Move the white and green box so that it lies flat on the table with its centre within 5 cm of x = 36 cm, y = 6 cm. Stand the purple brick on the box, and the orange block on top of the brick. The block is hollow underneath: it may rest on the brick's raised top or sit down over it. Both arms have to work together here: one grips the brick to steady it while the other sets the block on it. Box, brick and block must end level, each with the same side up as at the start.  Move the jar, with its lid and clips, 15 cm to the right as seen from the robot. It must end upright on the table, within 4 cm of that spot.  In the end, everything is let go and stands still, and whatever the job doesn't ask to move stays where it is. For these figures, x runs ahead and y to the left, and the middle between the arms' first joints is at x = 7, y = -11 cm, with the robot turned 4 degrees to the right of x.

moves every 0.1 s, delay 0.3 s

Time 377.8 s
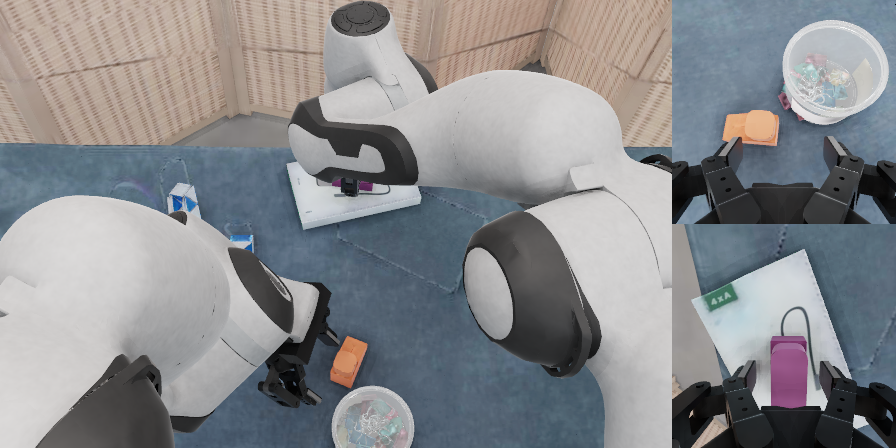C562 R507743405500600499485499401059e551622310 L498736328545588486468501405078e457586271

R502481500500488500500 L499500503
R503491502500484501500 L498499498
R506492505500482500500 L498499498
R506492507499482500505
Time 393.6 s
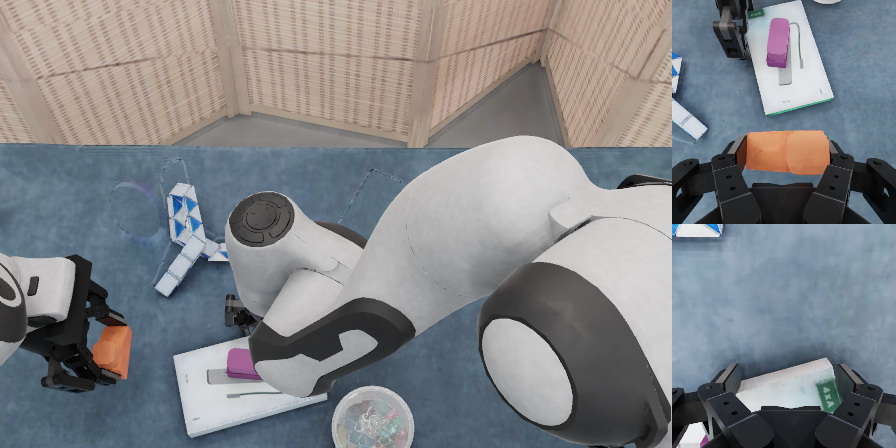C562 R479751342500600500600500500084e547607296 L432720326543590501503500400061e431583243

R491500495500498499500
R492501496
R492501496
R492501497500499500500
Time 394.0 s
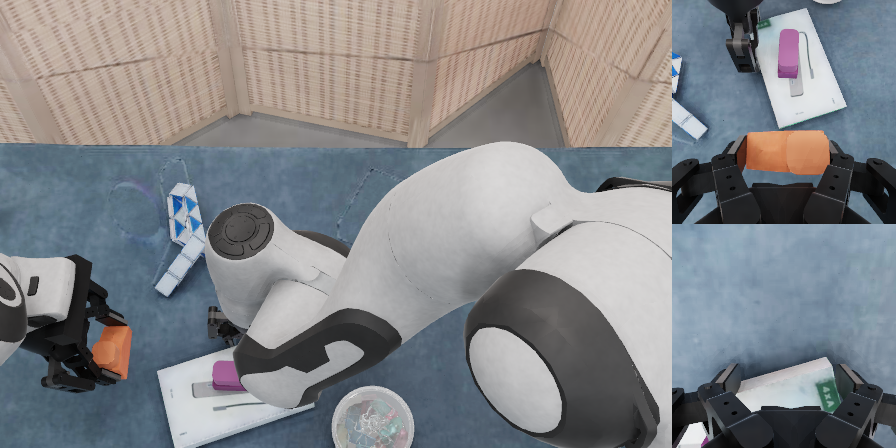C562 R474751339500600500600500503084e545607296 L432720326543590501503500400061e431583243

R492501497500498500500
R493501497
R496501498
hold
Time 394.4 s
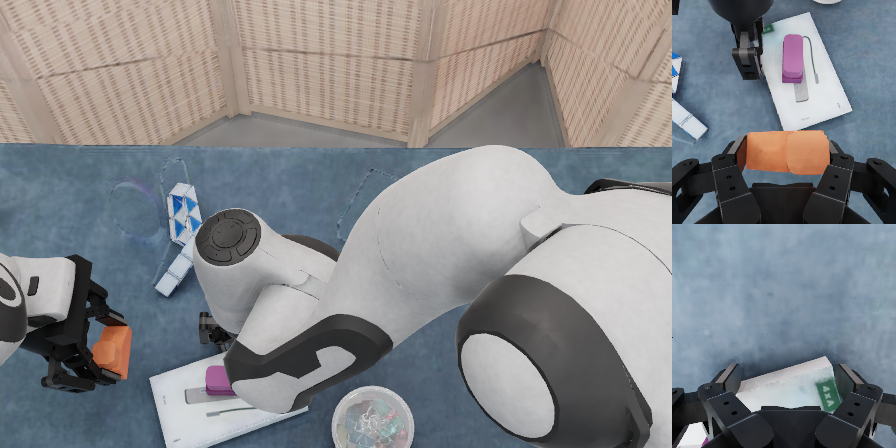C562 R472751337500600500600500505084e543608296 L432720326543590501503500400061e431583243

hold
hold
R498486503
R499472506
R501465504
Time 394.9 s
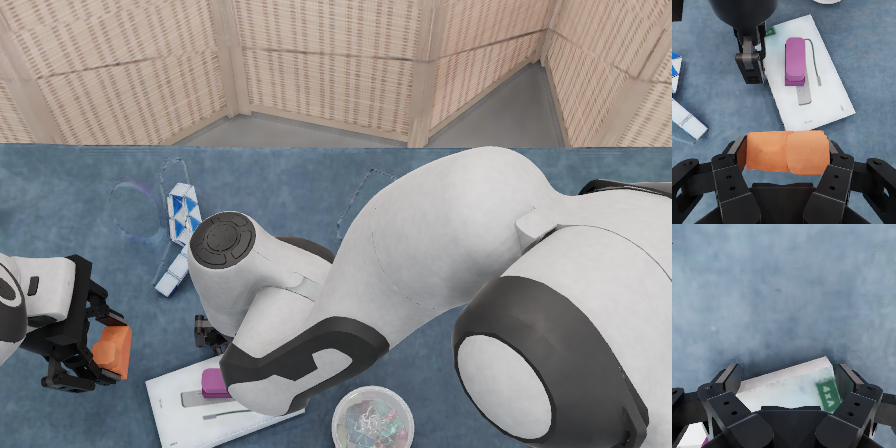C562 R471751337500600500600500506084e544607295 L432720326543590501503500400061e431583243

R503471498499501500500
R502487493496508503500
R502493495495515505500
R502496497495517506500
